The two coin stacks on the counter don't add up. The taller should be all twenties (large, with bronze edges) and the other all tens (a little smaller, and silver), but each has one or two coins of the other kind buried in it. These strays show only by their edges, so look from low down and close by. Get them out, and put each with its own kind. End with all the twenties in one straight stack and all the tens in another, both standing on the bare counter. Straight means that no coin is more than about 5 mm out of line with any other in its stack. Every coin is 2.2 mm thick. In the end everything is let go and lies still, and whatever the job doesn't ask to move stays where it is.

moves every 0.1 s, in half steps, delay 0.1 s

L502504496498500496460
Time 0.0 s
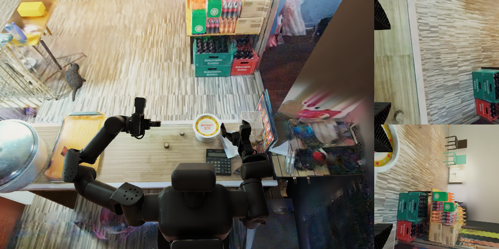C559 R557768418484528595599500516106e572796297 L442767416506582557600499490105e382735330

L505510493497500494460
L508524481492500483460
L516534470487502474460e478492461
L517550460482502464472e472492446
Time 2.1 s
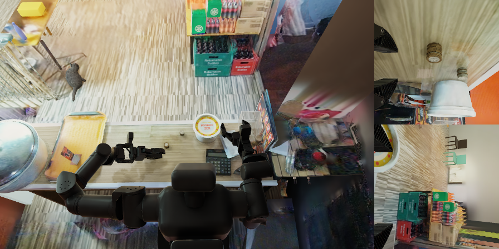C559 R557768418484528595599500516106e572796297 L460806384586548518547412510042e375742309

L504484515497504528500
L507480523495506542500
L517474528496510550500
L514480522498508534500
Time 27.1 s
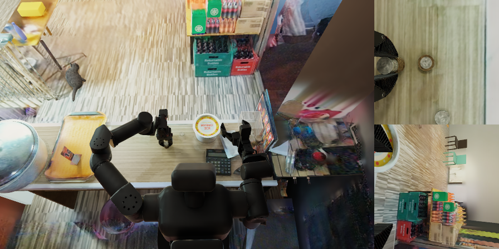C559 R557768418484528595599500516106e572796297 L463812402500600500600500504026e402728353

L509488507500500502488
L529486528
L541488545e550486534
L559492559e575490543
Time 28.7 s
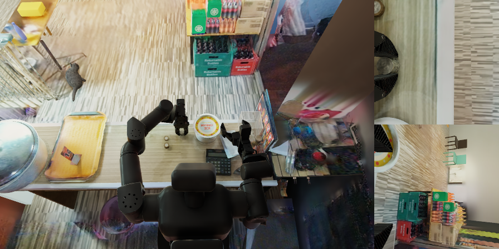C559 R557768418484528595599500516106e572796297 L486817424499600500600501504026e437733367

hold
L500500500500500500515
L500500500500500500515
L500490500500500500513
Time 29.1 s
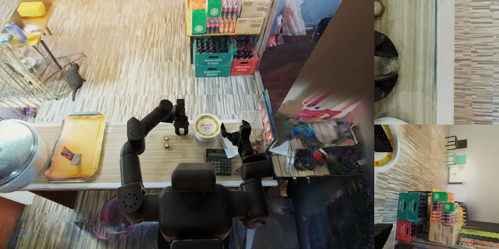C559 R557768418484528595599500516106e572796297 L486817424500600500600500504031e437733367

L500482500500500500505
L492468499
L484460498
L461470491
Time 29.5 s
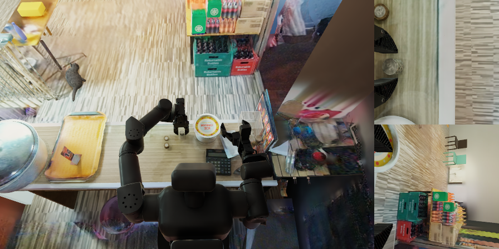C559 R557768418484528595599500516106e572796297 L486814423499600500600501503040e436732367

L444486483
L422496477
L416496474
L424502479
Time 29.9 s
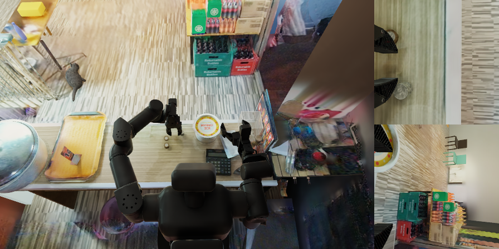C559 R557768418484528595599500516106e572796297 L473811420500600500600500504040e422730364

L438506481
L463516486
L479524491
L495520493
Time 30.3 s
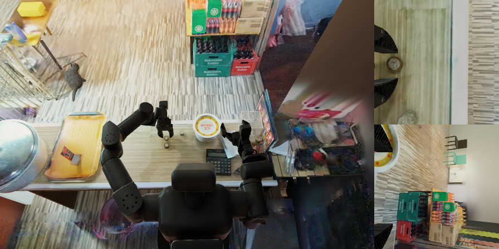C559 R557768418484528595599500516106e572796297 L462813417500600501600500504040e412730360

L496516496
L498508498
L498504498
hold
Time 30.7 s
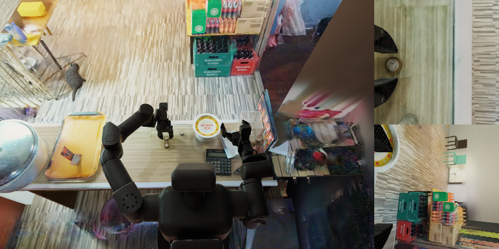C559 R557768418484528595599500516106e572796297 L462815416500600500600500503040e412732359

hold
L498504500
L498508500
L498514500
L498516500
L500514500
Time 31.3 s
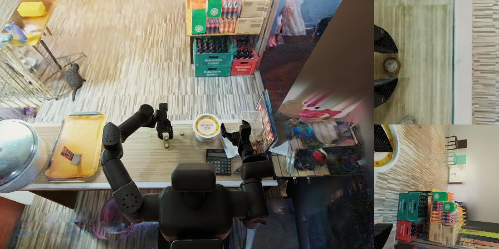C559 R557768418484528595599500516106e572796297 L461817416500600500600500504040e412732359

L500510500
L500506498
L498504498
hold
